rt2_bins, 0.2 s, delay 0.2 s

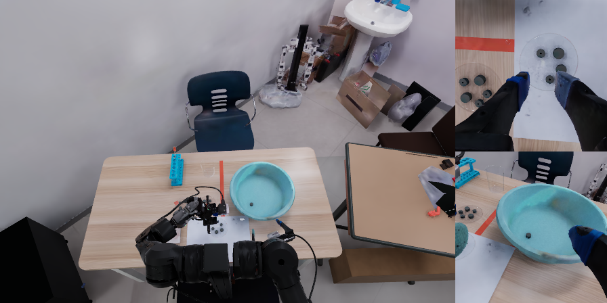R 171 -172 225, 95 27 -18, 30 -95 12, 94. L 254 25 94, 4 -38 -92, -100 -3 -3, 23. Camera -147 -27 1238, 56 -1 -83, -5 -100 -2

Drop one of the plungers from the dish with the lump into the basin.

0 128 128 128 128 128 128 0 128 131 117 129 128 127 196
